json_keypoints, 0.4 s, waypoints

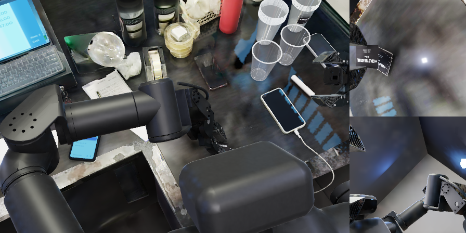R 303 -272 372, -6 93 37, -78 19 -60, 68. L 333 -109 71, -20 -46 -86, 92 -38 -1, 33. Camera -27 110 981, 46 -11 -88, -23 -97 0
{"right": {"points": [309.6, -383.3, 326.9, 337.0, -280.7, 397.9, 268.6, -263.7, 345.4]}, "left": {"points": [356.5, -53.6, 174.9, 356.9, -119.4, 71.2, 308.4, -99.2, 71.4]}}

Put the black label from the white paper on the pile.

{"right": {"points": [309.7, -383.1, 326.7, 337.1, -280.4, 397.6, 268.6, -263.5, 345.2]}, "left": {"points": [360.7, -71.9, 169.5, 350.5, -135.7, 65.8, 310.1, -112.3, 65.9]}}
